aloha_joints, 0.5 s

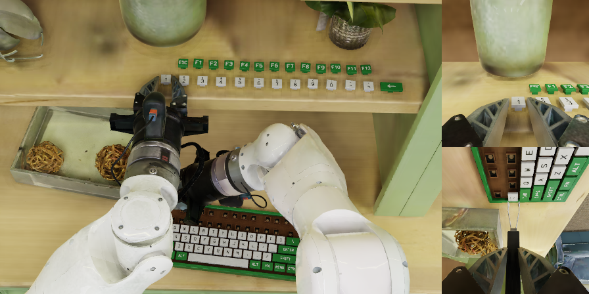R joints -165 93 96 -51 -48 15 -54, 573 77 117, 10 72 -68, -99 13 0, 15. L joints 39 -68 -45 -108 -70 38 66, 644 58 364, 98 -3 -17, -3 -100 0, 22. Camera 9 -17 1196, 53 -1 -85, 0 -100 2
[0.679, -1.186, -0.785, -1.894, -1.229, 0.672, 1.155, 0.25, -2.881, 1.628, 1.674, -0.886, -0.838, 0.268, -0.943, 0.17]

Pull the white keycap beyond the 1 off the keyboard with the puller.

[0.772, -1.117, -0.782, -2.091, -1.208, 0.657, 1.216, 0.25, -2.881, 1.628, 1.674, -0.886, -0.838, 0.268, -0.943, 0.00]
